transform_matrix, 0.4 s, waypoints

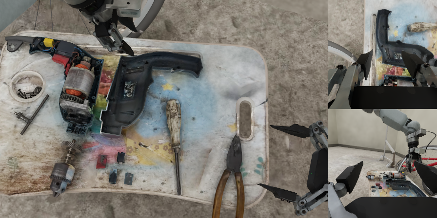R 320 -89 250, 25 96 16, 96 -27 10, 92. L 594 130 128, -2 -40 -92, -100 7 -1, 54. Camera 117 71 960, 37 0 -93, -1 -100 0
right matrix: -0.142 0.959 0.247 0.320 -0.128 -0.265 0.956 -0.089 0.982 0.104 0.161 0.250; gripper: 0.092
left matrix: -0.069 -0.997 -0.022 0.594 -0.916 0.072 -0.396 0.130 0.396 -0.008 -0.918 0.128; gripper: 0.054

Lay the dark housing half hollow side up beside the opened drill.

right matrix: -0.141 0.959 0.247 0.320 -0.129 -0.265 0.955 -0.090 0.982 0.103 0.161 0.250
left matrix: -0.074 -0.997 -0.028 0.584 -0.913 0.079 -0.400 0.163 0.401 -0.004 -0.916 0.139
